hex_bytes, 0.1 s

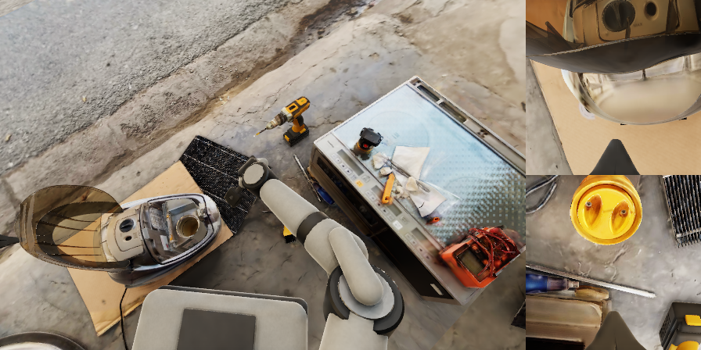R -59 703 276, 15 98 15, -67 -1 74, 0. L -596 513 79, 46 84 28, 25 18 -95, 0. Camera 935, -8 92 39, 100 9 0

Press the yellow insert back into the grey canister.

8057F982380980280EFFF800800800800800800FFF
